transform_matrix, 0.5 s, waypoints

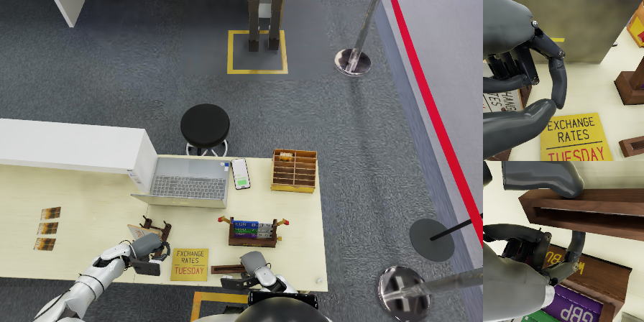R 296 48 35, 2 22 -97, 99 10 4, 28, tips 68 94 117, 67 124 144, 46 91 76, 21 106 83, 1 113 79. L 293 324 207, -20 -59 -78, -91 41 -7, 0, tips 58 -117 75, 55 -127 120, 32 -104 59, 13 -114 66, -8 -116 61. Camera 71 36 1385, 47 3 -88, 6 -100 0
right matrix: -0.107 0.994 0.020 0.296 0.970 0.100 0.223 0.048 0.219 0.043 -0.975 0.035; gripper: 0.028; thumb: 0.068 0.094 0.117; index: 0.067 0.124 0.144; middle: 0.046 0.091 0.076; ring: 0.021 0.106 0.083; little: 0.001 0.113 0.079
left matrix: -0.364 -0.909 -0.202 0.293 -0.697 0.410 -0.588 0.324 0.617 -0.073 -0.783 0.207; gripper: 0.000; thumb: 0.058 -0.117 0.075; index: 0.055 -0.127 0.120; middle: 0.032 -0.104 0.059; ring: 0.013 -0.114 0.066; little: -0.008 -0.116 0.061

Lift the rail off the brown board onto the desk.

right matrix: -0.113 0.993 0.023 0.294 0.969 0.105 0.223 0.050 0.219 0.048 -0.975 0.023; gripper: 0.000; thumb: 0.068 0.094 0.118; index: 0.067 0.123 0.144
left matrix: -0.364 -0.909 -0.203 0.293 -0.697 0.411 -0.588 0.324 0.618 -0.073 -0.783 0.207; thumb: 0.058 -0.117 0.076
